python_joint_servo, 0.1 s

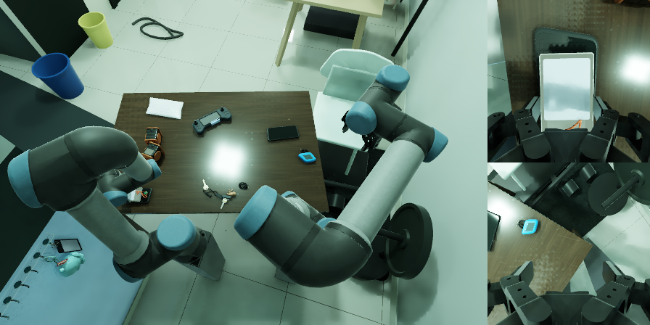R joints -203 -116 115 -90 -91 17, 320 -351 399, 0 -2 -100, -83 -55 1, 85. L joints -129 -69 141 -162 -90 -57, 231 578 35, 0 -1 -100, 100 3 0, 64. Camera -196 17 1172, 47 2 -88, 3 -100 -1
right.servo_j([-3.551, -2.018, 2.016, -1.573, -1.589, 0.298])
right.gripper.move(0.085)
left.servo_j([-2.255, -1.196, 2.457, -2.830, -1.575, -0.988])
left.gripper.move(0.064)

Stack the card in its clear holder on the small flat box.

left.gripper.move(0.048)
